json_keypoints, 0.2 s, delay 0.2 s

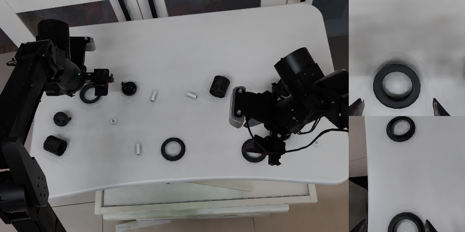R 294 -21 81, -7 62 -78, 98 -10 -16, 54. L 429 349 44, 25 0 -97, -1 -100 -1, 69. Camera 0 11 849, 40 14 -90, 5 -99 -13
{"right": {"points": [301.7, -94.8, 174.5, 257.4, -16.9, 86.5, 330.3, -24.4, 74.5]}, "left": {"points": [399.3, 348.7, 160.0, 428.7, 304.5, 43.5, 429.9, 393.7, 44.1]}}

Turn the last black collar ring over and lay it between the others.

{"right": {"points": [306.8, -96.4, 191.6, 261.7, 8.0, 137.7, 333.8, 0.8, 116.4]}, "left": {"points": [399.3, 348.3, 160.2, 428.7, 304.0, 43.6, 429.9, 393.9, 44.4]}}
